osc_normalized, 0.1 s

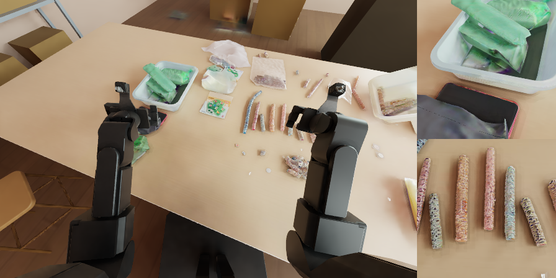R 509 -308 189, 69 -21 -69, -31 -95 -2, 99. L 561 265 196, 91 8 -41, 4 -99 -12, 99. Base. Camera 218 25 562, 50 0 -86, -1 -100 0

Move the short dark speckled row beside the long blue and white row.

[0.027, -0.069, -0.056, -0.001, 0.003, 0.016, -0.73, 0.000, 0.000, 0.000, 0.000, 0.000, 0.000, -0.98, 0.000, 0.000, 0.000]
